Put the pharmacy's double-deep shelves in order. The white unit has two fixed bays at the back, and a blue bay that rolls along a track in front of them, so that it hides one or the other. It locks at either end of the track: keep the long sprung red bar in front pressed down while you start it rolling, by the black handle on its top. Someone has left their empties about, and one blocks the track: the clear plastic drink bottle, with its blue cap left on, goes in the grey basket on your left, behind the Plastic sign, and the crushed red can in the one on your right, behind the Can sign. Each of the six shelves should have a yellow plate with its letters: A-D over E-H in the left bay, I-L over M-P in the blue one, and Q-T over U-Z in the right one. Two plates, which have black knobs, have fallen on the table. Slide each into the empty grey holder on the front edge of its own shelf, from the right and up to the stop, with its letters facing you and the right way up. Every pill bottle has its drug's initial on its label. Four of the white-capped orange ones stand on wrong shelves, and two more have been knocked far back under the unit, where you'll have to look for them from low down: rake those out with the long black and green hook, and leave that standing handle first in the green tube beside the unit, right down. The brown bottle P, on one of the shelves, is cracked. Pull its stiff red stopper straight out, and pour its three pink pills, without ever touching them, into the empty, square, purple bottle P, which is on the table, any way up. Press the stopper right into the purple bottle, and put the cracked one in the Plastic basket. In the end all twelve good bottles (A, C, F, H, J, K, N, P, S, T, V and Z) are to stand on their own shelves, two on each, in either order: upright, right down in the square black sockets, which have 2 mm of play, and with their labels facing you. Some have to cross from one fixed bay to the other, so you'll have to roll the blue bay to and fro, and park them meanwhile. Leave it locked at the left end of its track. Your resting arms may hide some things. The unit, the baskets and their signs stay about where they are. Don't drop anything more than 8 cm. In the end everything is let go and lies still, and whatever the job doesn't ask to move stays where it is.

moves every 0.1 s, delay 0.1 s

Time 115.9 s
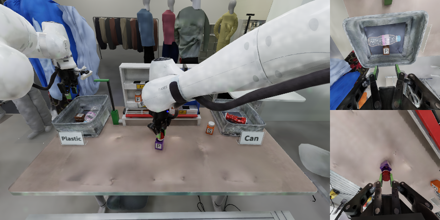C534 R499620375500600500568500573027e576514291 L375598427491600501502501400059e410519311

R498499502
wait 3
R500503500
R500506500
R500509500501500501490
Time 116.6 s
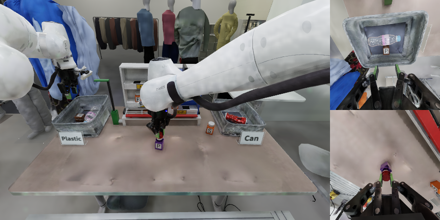C534 R498621376500600500569500573027e574515292 L375598427491600501502501400059e410519311

R500509500
R500505500
R500503500
R499505500
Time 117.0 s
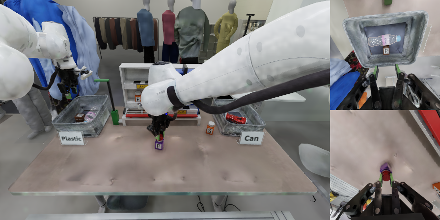C534 R498623376500600500569500573027e574515292 L375598427491600501502501400059e410519311

R500506500
R500506501
R500507500
R500508500
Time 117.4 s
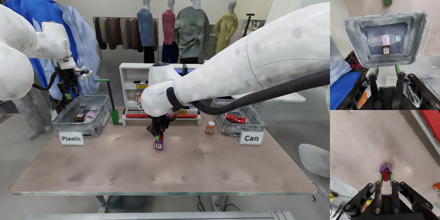C534 R498625376500600500569500573027e574515293 L375598427491600501502501400059e410519311

R500506500
R500503500
R500503500
R500503500
R500503500
R500503500
R500503500
R500503500
R500503500
R500503500
R500503500
R500503500
R500503500
R500503500
R500503500
R500502500 L506500496503493497487
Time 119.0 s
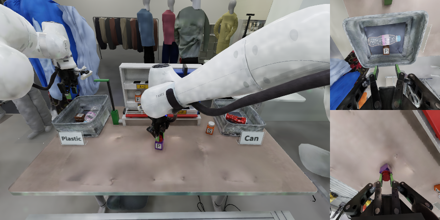C534 R498626376500600500569500573027e573516293 L375598427491600501502501400059e410519311

R500501500 L511500493506486495487
R500500500500500500516 L515500490509484494489
R500500500500500500516 L514500490509484495500
R500500500500500500516 L515501490509484495500
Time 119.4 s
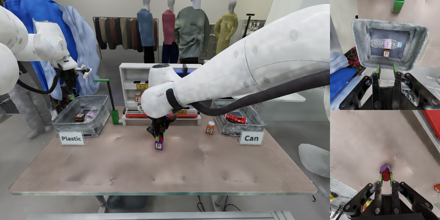C534 R498626376500600500569500573031e573516293 L379597425497600508523509403045e409515304

R500499500500500500510 L514501490508484496500
R500485500502501501500 L514500490509484496500
R500473499503502501500 L514500490509484496500
R501478496508506502519 L514500489510485496500
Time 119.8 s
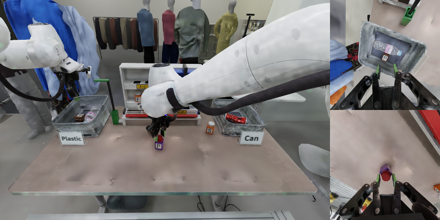C534 R498623376498600502569500572044e574515292 L385597421500598520547518413045e406509293

R501493493512510503519 L514500489510485497500
R500506493516511504517 L515500490510484497500
R501504494516511504507 L515500490510484497500
R501501496515511503500 L516499490511485497500
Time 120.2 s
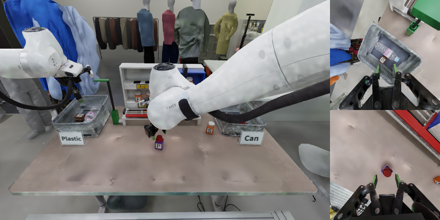C534 R497620374495598520579492561063e580511286 L391597418498594534567526430045e400506282

R501502496515510503500 L516499488511485497500
R500503495515510504500 L516499488511485497500
R501503495515511505500 L516499488512485498500
R501502496515511504500 L517498488513486498500
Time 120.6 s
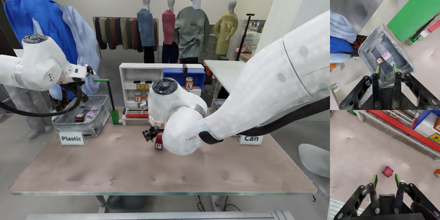C534 R496621373494591541588486545063e583509283 L398596414493588547582532452045e395504273

R500501496516511504500 L518498487513486498500
R499501496516511504500 L518498487513486498500
R501501496516511504500 L519498487514487498500
R500501497516511504500 L518498488514489498500
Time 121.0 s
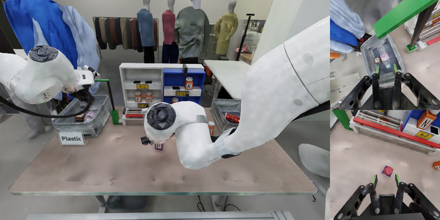C534 R496622371497580560595484527063e583509281 L405596409485579560591535477045e396504266

R499501498509506502500 L511499491509493498500
R499501498509506502500 L514499491510492498500
R500499500512509504500 L517499491511491497500
R498500497510506503500 L517499491511494499500
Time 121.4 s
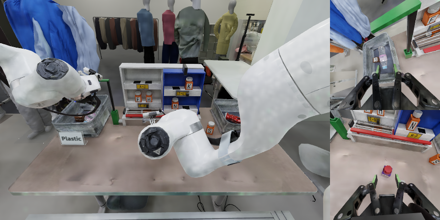C534 R497623370501569572598485513063e580509279 L411596406479570569594533495045e399503263

R497502496510506503500 L518500491512493499500
R500499501513510504500 L520502492515492496500
R498502496516511504500 L529504490518492496500
R495503492515511504500 L531508495519493494500
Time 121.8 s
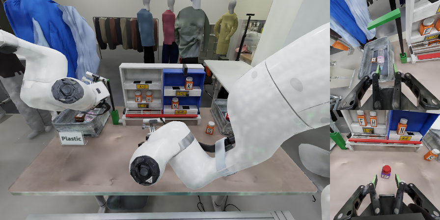C534 R496624367509554583599490496063e574512277 L421596403473554579595527514045e403503262

R498499497515510504500 L528511501518494494500
R499500498514509504500 L522515509515496493500
R498501497512508504500 L516514512513498494500
R498500498510507503500 L512511511510499495500
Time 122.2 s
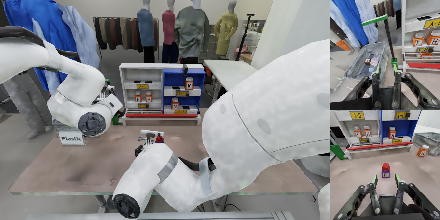C534 R496625366517540590598497482063e565516274 L429600404471539587596515525045e406504266

R498498499506504501500 L507506505506500497500
R499498500 L508504504505500498500
R500497501 L505504505505500497500
R500497501 L507508505504500497500
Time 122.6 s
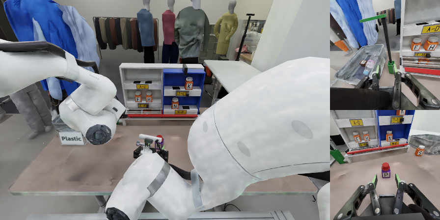C534 R495625365521534592597499478063e561518273 L432603408471532590596508528045e408504272

R500498500 L507506504504500497500
L506503503504500498500
L506504503504500498500
L506506503503500498500
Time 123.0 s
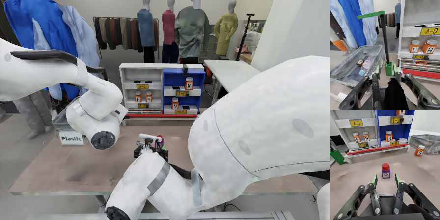C534 R495625365521534592597500477063e561518273 L434605409472527592596502529045e410505277

L505504503503500498500
L503502501
hold
hold
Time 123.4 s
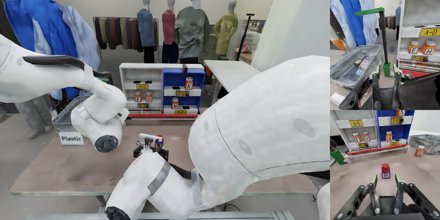C534 R496625365521534592597500477063e561518273 L435606411472525593596499529045e411505280

hold
hold
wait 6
R502508509500499500500 L497502510
R503517517500498500500 L494505520
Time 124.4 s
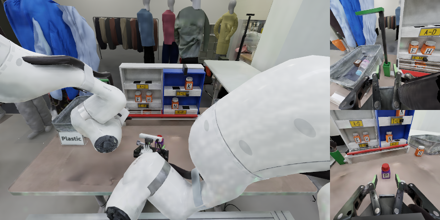C534 R496625366521533592597500478063e561519273 L435606411472525593596499529045e411506280

R504521523 L493508525
R503517522 L495509523
R501509519 L497505518
R501508518 L496504517
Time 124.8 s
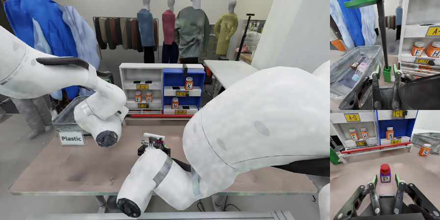C534 R498631374520533592598500479063e557521276 L432609419472525593596499529045e412507287

R501507514 L497504513
R500505510 L499503510
R499503505499499500460 L500502505499500500460
R499502503499499500460 L499501503499500500460
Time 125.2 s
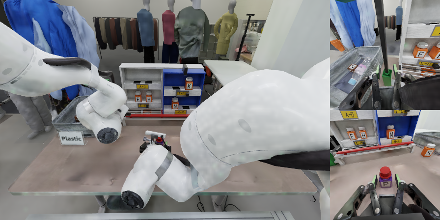C534 R499633379520534592598500479062e556523278 L431610423472525593596499529044e412509291

R499502502500500500460 L499501502500500501460
R499501501500500500460 L500501501500500501468
R499501500500500500460 L501501501500500500478
R499502500500500500462 L501501501500500500487
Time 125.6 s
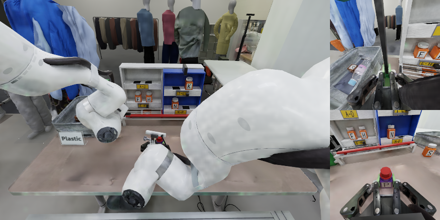C534 R499633379519534592598500480039e556523278 L431610424472525593596500529013e412509291

R500488502499499498462 L501501501500500500488
R502474503498499495462 L500501501500500500488
R507466507495497489490 L500487500
R512471508493496484490 L500473500
